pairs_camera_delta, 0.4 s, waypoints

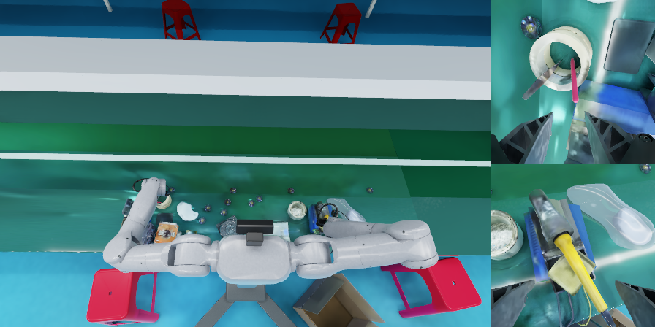R 420 301 1231, 24 14 96, 95 17 -27, 71. L -502 185 1332, -35 30 89, 9 95 -28, 30. Camera 1436, 2 -48 -88

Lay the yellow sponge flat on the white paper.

R: position x=-14 y=+12 z=+8 rotation rx=+9.2 ry=+9.7 rz=+15.7 grip=+1 | L: position x=+0 y=+0 z=+0 grip=+1
